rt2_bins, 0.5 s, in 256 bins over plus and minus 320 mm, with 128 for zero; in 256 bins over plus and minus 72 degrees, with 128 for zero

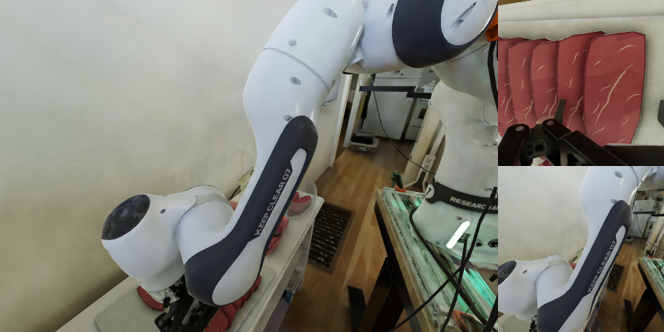R 521 332 26, -8 -26 -96, 29 92 -27, 88. Camera 322 562 523, 33 -85 -41, -93 -36 1

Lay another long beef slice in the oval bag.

0 128 128 128 128 128 128 133
